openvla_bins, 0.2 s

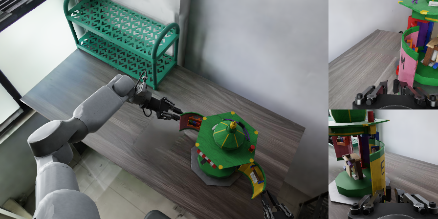R 359 298 947, -18 -61 77, 98 -16 10, 23. L 79 32 1110, 86 38 36, -16 84 -51, 23. Camera 1073, 0 -52 -86

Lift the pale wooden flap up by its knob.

129 133 121 128 128 128 69 120 125 124 128 129 128 68
